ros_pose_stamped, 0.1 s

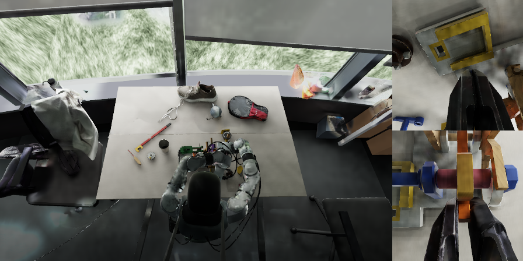R 335 -92 52, -8 63 -77, 99 13 0, 10. L 253 -75 65, 14 12 -98, 20 97 15, 0. Camera -92 37 1154, 46 1 -89, 7 -100 2
right_pose: {position: {x: 0.3351, y: -0.0919, z: 0.0519}, orientation: {x: -0.621, y: -0.706, z: -0.226, w: 0.254}}
right_gripper: {position: 0.0097}
left_pose: {position: {x: 0.2526, y: -0.0745, z: 0.0650}, orientation: {x: 0.106, y: 0.990, z: 0.068, w: 0.061}}
left_gripper: {position: 0.0000}

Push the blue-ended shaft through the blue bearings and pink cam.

right_gripper: {position: 0.0000}
left_pose: {position: {x: 0.2573, y: -0.0724, z: 0.0653}, orientation: {x: 0.109, y: 0.990, z: 0.068, w: 0.057}}
